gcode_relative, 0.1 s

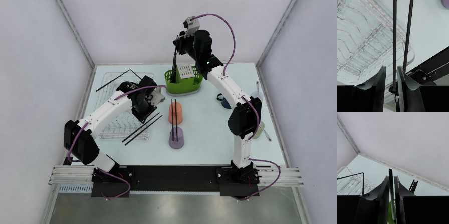R 541 -7 372, 84 55 -4, 54 -83 -14, 6. L 230 156 168, 17 -12 -98, -72 -69 -4, 17. Camera -188 7 960, 50 3 -86, 1 -100 -2

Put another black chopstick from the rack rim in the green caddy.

T1 G91 G1 X1.0 Y-0.9 Z-0.9 A0.1 B0.1 C-0.7 S0.0
T2 G91 G1 X0.0 Y-0.1 Z-0.6 A0.0 B0.0 C0.0 S15.7
